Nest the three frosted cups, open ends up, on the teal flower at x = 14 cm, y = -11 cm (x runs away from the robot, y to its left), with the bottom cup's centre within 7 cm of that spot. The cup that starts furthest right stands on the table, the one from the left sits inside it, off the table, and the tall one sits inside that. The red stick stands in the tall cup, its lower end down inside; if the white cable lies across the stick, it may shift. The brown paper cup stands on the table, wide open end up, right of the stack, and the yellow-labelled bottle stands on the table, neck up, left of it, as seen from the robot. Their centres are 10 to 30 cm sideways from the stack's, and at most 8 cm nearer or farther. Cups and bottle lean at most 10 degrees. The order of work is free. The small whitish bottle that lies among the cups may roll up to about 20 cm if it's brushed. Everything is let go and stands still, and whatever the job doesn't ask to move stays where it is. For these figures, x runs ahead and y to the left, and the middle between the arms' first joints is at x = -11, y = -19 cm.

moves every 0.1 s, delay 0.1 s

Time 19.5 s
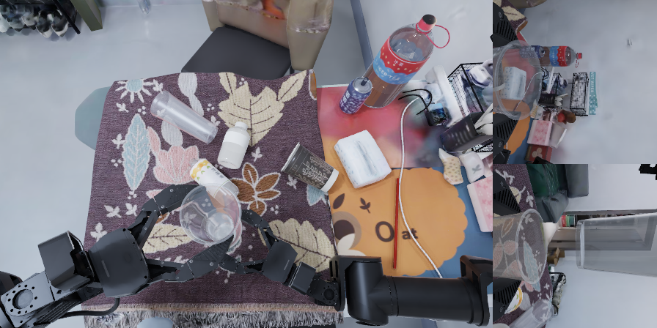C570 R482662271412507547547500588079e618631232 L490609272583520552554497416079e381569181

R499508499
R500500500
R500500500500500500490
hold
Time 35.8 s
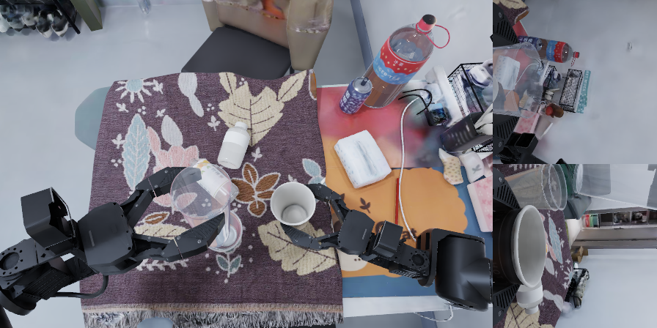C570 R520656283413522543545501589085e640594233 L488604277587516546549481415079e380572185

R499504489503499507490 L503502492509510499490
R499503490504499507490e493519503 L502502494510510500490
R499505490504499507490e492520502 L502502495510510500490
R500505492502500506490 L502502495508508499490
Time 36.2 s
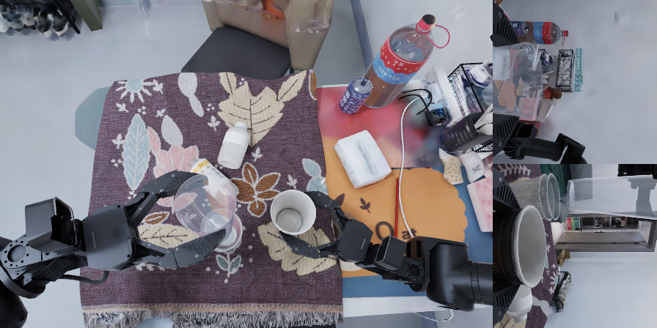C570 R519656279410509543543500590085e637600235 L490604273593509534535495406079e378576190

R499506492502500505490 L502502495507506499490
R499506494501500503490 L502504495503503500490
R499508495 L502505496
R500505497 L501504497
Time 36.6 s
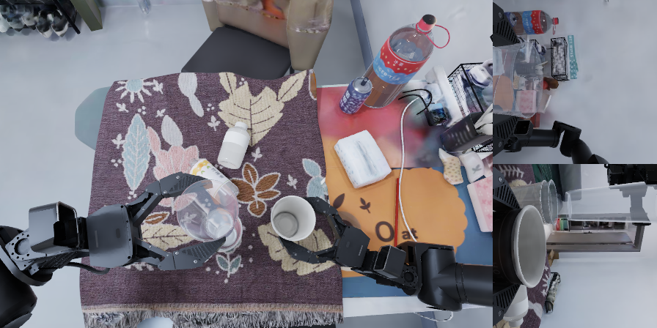C570 R518658277410503543543501590085e634606236 L491604271596506528528502404079e378578193

R500502498 L500502498
hold
hold
R501505499 L500510499
R501508498 L501519499
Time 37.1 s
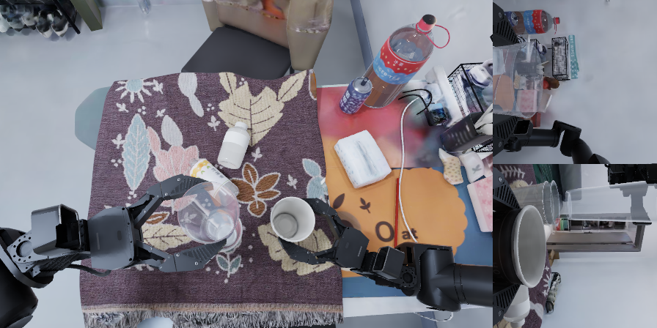C570 R518659276410503543543501590085e634607237 L491606270596506528528502404079e378579194

R501511499 L500527500
R500511499 L499530500
R500511499 L499532501
R500510499 L500532501
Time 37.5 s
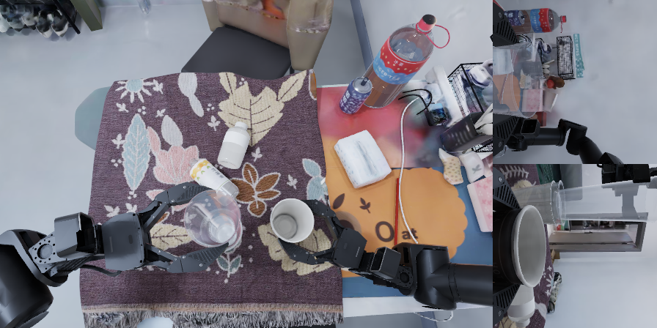C570 R518663276410503543543501590085e632609237 L491616270596506528528503404079e377583198

R500506499500500500524 L500531500
R500502499500500500524 L499530500
R500500500500500500520 L499526500
R501500500500500500509 L499523501
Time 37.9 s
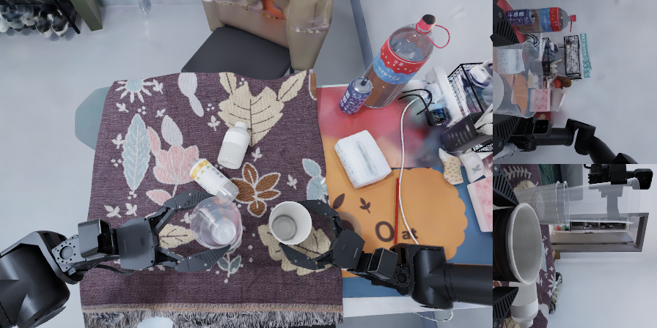C570 R518665276410503543543501590102e632610238 L491627270596506528528502404079e378589203

L500519501
L500516500
L500513500
L499511500
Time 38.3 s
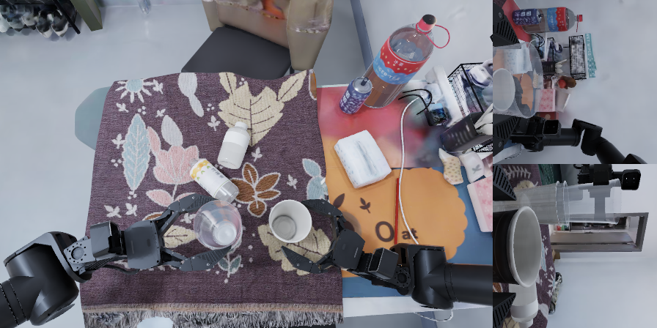C570 R518664276410503543543501590108e632610238 L491634270596506528528502404079e378593206

L499509500
L500509500
L500509500
L500508500
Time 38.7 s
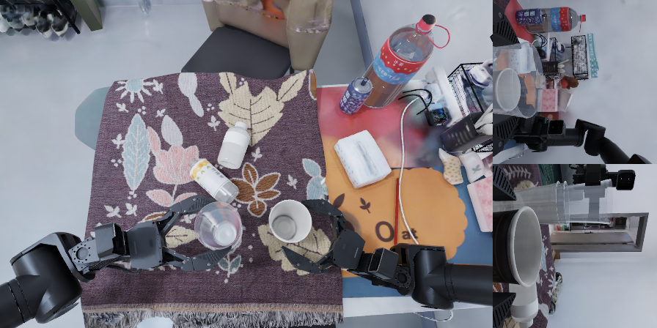C570 R519665276410503543543501590108e632610238 L491638270596506528528502404079e379594207

L500508500
L500508500
L500505500500500500530
L500502500500500500530
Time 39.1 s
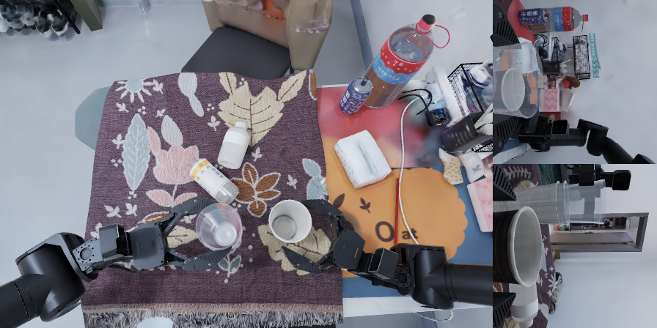C570 R519665276410503543543501590108e632610238 L491640270596506528528502404081e379596208

L500501500500500500525
L500501500500500500511
hold
hold
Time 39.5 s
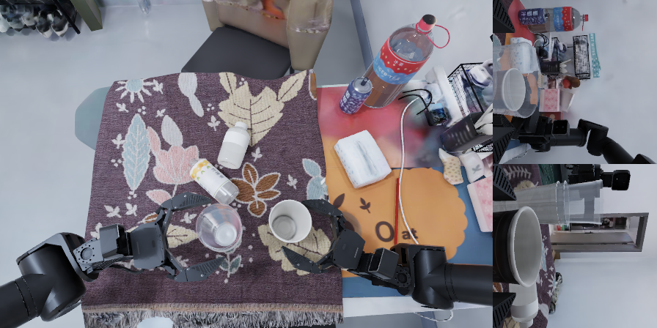C570 R519665276410503543543501590108e632610238 L491641270596506528528502404108e379596208

hold
R507496497 L492496499
R514491493 L485491497
R519490490 L479488499
R521490489 L478487500
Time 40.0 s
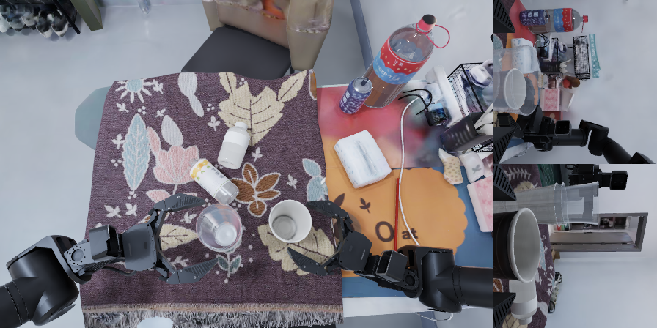C570 R523662275410503543543501590108e634607235 L487639269596506528528501404108e378593205

R523493488501497497500 L476489504497497500500
R523495487503494494500 L475492506494495501500
R525497490505492490500 L476495508489493502500
R525499491507490488500 L477497511486491501500
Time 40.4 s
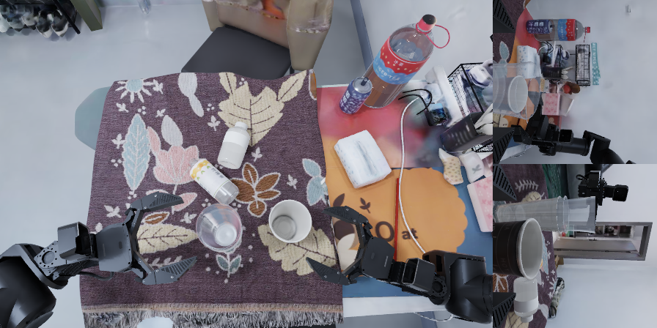C570 R532660269407508537537496593108e639599230 L477636270594509532533494406108e377586199

R525503494507489487500 L480500513485490501500
R524506495507489487500 L481504514485490502500
R524507496508489487500 L483505515485490502500
R525509494508489487500 L483505517485490501500
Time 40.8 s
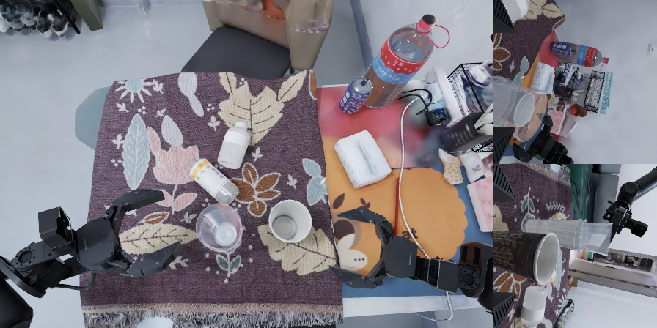C570 R542662265405522522518482597108e643588223 L468638276588520543547473416108e378578192

R525509495508489487486 L485506517485491501500
R525509495507489486486 L486508518485491502500
R525509496507489486478 L488510518486490502500
R524508495508489487484 L489511518486490501500
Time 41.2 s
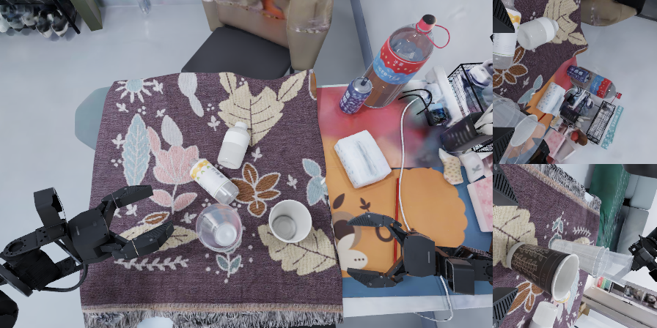C570 R552667261408539509497471596096e644582218 L461643283581533550559456433108e378574190

R523508495508489487481 L493513517485491501500
R524509495507489487486 L497514518485491501500
R523507495507489488481 L502515517486491501500
R524507495508488487486 L505516516486491502500
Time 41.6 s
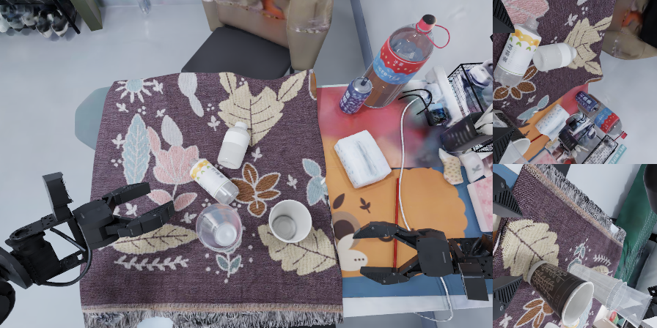C570 R562671257417555498474465590074e645577214 L458650289572546552569443455108e378576192

R525507496508488487481 L509516514485491502500
R524505497508489488486e500487497 L512515514485490501500
R525504497507489487481e499486497 L515514512486490501500
R525504494506488487486 L517514510486491501500
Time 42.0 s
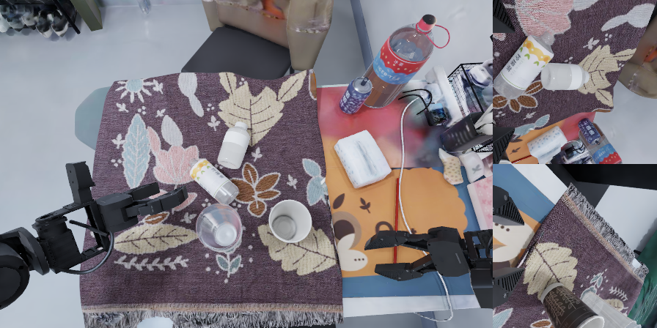C570 R573674255430570491452462579054e645573212 L461659295563560550575437481108e377581199

R525503496507488487487 L519513509485491500500
R525501498507488488493 L519513510485491501500
R522501500507488488500 L516511509486491501500
R519502501507488487500 L514509508486491500500
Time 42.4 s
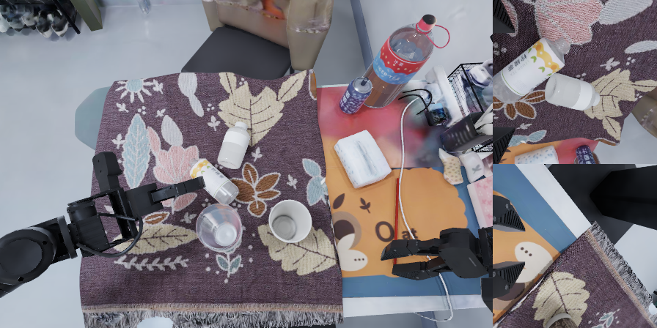C570 R584676253446583487432467566040e644569209 L468666298555572543577437507108e378590208

R515502501508488487500 L511508507485490501500
R512501501508488488500 L510506507486490501500
R509502501507488488500 L508503507486490501500
R507502502507488488500 L506503505485490501500
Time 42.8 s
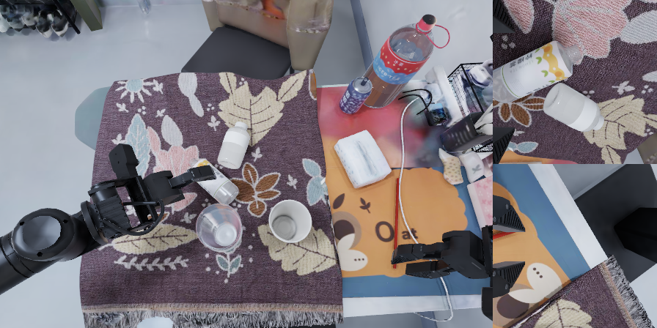C570 R592677252466593488417476550040e644566206 L472671299548582532575443533108e381597217

R504502501507488488500 L506502506486490501500e509518516
R503503501507488488500 L505502505486490501500e510519515
R501504501507488488500 L505503503485490500500
R501504501507488488500 L504503504485490501500
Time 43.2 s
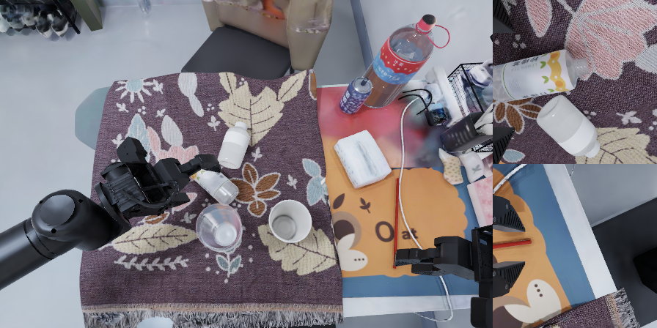C570 R595679253486599493406489532040e644566206 L474674299543588519569455556108e384603224

R499504501506489490500 L504503505488491501500
R497505500505491492500 L504502505491493500500
R497504498502496497500 L502500503496496500500
R496502497 L500497504e502505500
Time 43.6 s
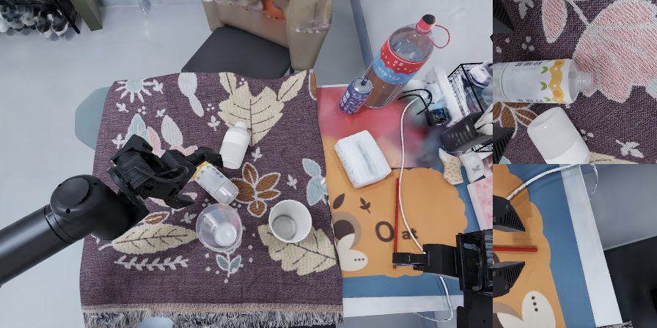C570 R596681253500600500402500519040e644566207 L475676300540591508562466571108e388608230

L500497502e501504499
L501499500
L501498501
L501498501
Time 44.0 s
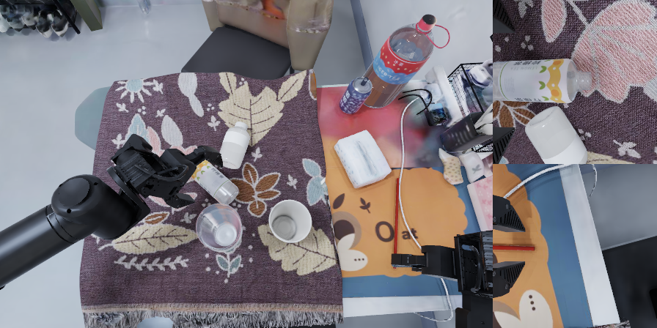C570 R596681253500600500402500519040e644567207 L475676300540591509562466571108e388609230

L501498501
L501498501
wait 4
R500502501500500500488 L501503500500500500478
R500505502500501500488 L502506500499500500478
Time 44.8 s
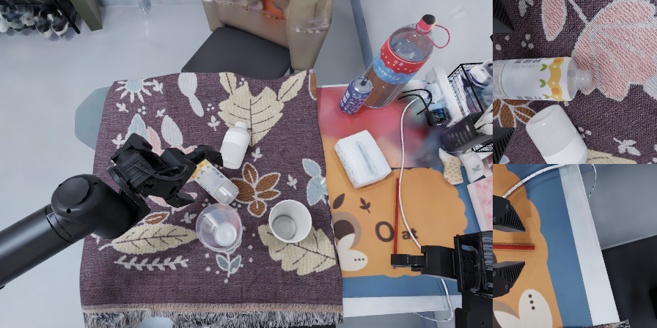C570 R595681253500600500402500519038e644567207 L475675301540591509562466571107e389609230

R501507503500501499491 L502508500499500500482
R501507503 L502510499499500500492
R501506502 L502510499
R501506502500501500500 L502510499e504511497
